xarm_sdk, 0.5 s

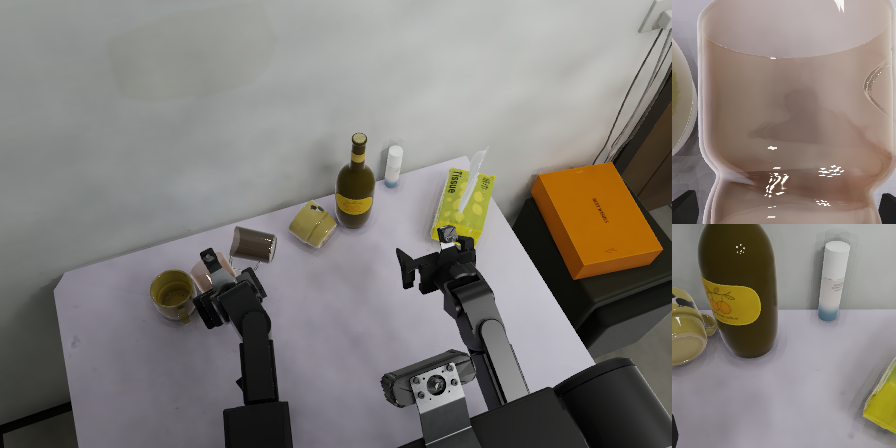R 446 -214 158, 93 4 -36, 3 -100 -2, 99. L 534 168 37, 56 10 -82, 23 -97 4, 82. Camera -65 179 1188, 50 -21 -84, -35 -94 2
right.set_servo_cartesian([446.1, -214.3, 157.7, -176.1, -68.6, -1.8])
right.set_gripper_position(844)
left.set_servo_cartesian([533.7, 168.2, 36.5, 177.2, -34.6, 15.0])
left.set_gripper_position(700)

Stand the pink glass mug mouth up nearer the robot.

left.set_servo_cartesian([534.8, 168.1, 32.8, 177.6, -34.6, 14.6])
left.set_gripper_position(685)
